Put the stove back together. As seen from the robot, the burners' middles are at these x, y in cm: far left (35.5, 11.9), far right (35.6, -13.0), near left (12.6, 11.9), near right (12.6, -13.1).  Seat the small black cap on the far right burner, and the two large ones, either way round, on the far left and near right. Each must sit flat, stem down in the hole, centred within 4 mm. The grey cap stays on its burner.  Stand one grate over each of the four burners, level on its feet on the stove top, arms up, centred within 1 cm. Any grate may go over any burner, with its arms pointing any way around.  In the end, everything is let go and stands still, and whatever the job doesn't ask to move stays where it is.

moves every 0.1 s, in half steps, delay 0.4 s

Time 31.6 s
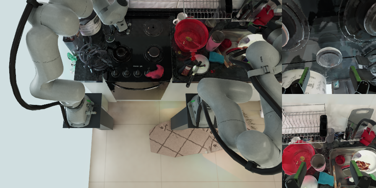C574 R650699406499555584600501500091e605667246 L440790446467594501491498400084e408651372

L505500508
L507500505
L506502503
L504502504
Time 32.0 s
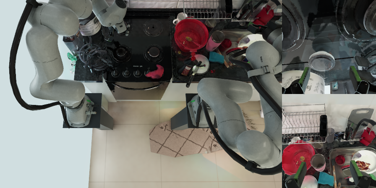C574 R650699406499555584600501500091e605667246 L439791445467594501491498400084e407651372

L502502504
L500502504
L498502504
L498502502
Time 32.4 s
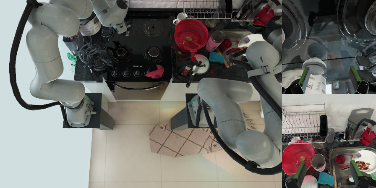C574 R650699406499555584600501500091e605667246 L440791445466594503489499401084e408651372

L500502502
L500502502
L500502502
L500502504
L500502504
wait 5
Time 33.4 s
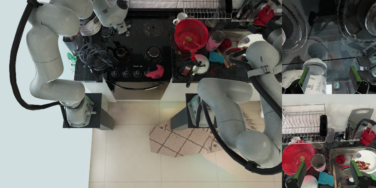C574 R650699406499555584600501500091e605667246 L440791446466594503489500401084e408651373

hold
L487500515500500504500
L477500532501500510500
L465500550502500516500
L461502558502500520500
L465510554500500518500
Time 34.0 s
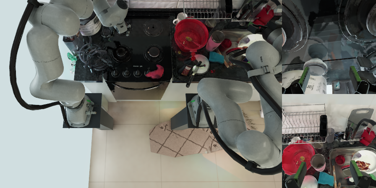C574 R650699406499555584600501500091e605667246 L440791446466594503489500401084e408652373

L472518543500500516500
L479526528499500512500
L481532516499502508500
L485532508
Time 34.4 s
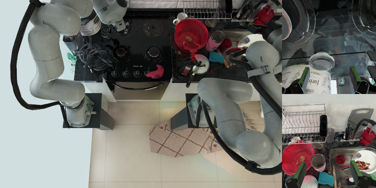C574 R650699406499555584600501500091e605667246 L434791453460592505490501400084e408654375

L486528503
L488524503
L490524503
L492524505
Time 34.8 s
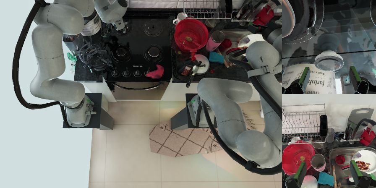C574 R650699406499555584600501500091e605667246 L431795457456590505490500401084e409658379

L494526505
L498520504
L502512504
L507506505
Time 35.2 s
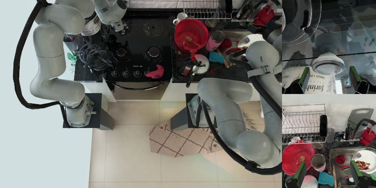C574 R650699406499555584600501500091e605667246 L428799457455589504490499401084e409661380

L507502505
L506500503
hold
hold
